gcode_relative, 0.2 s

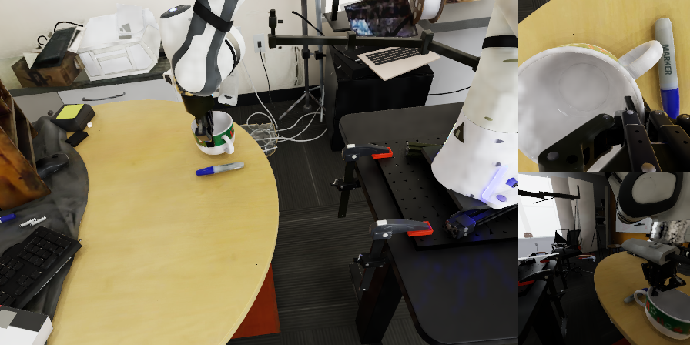R 540 -283 65, -3 0 -100, 11 99 0, 9. Camera 419 449 643, 0 -71 -70, -99 9 -9

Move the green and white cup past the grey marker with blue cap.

G91 G1 X-0.1 Y0.1 Z-0.4 A0.3 B-0.1 C0.0 S0.0
